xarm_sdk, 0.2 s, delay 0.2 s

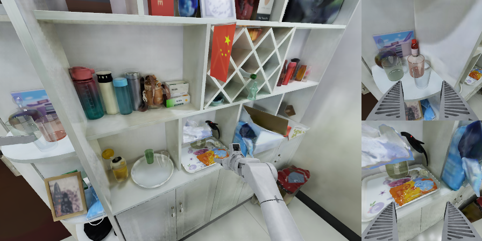R 522 -242 143, 77 -3 -64, -2 -100 2, 119. L 230 511 530, 84 -5 -53, -7 -100 -1, 96. Base. Camera -104 27 788, 86 0 -51, 0 -100 0
right.set_servo_cartesian([521.7, -241.6, 143.3, 177.8, -50.1, 0.6])
right.set_gripper_position(844)
left.set_servo_cartesian([230.4, 510.9, 529.8, -179.4, -57.8, -4.4])
left.set_gripper_position(683)
base.move(0.0, 0.0, 0.0)

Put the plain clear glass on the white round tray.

right.set_servo_cartesian([521.5, -241.6, 143.6, 177.8, -50.1, 0.6])
left.set_servo_cartesian([280.5, 507.5, 501.5, -180.2, -57.6, -3.8])
left.set_gripper_position(609)
base.move(-0.1, 0.1, 0.0)
